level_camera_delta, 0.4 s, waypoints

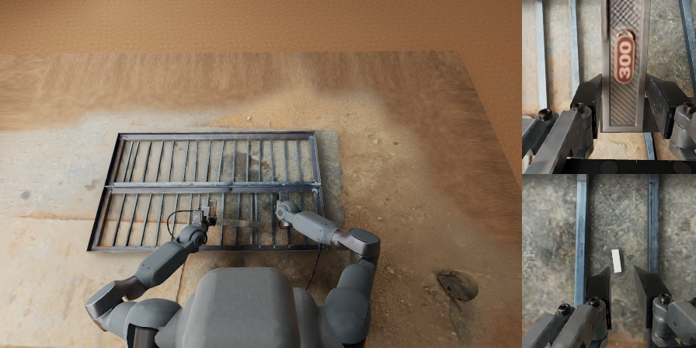R 102 1403 466, -3 93 36, 100 0 8, 20. L -254 1345 409, 9 82 56, 99 -4 -10, 34. Camera 1459, 0 90 43, 100 0 0

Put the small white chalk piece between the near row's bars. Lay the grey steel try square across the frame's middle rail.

R588433459500499500501 L539514614517490495466
